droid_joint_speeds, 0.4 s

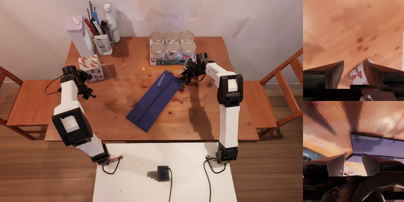R joints 7 135 102 -32 -33 -51, 516 -131 39, 28 60 -75, -92 40 -2, 35. L joints 21 89 68 -46 0 47, 328 436 139, 36 17 -92, 36 88 30, 36. Camera -169 39 958, 48 2 -88, 2 -100 -2

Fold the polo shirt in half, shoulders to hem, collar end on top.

[0.00, 0.00, 0.00, 0.00, 0.00, 0.00, 0.58, 0.00, 0.00, 0.00, 0.00, -0.01, -0.01, 0.58]
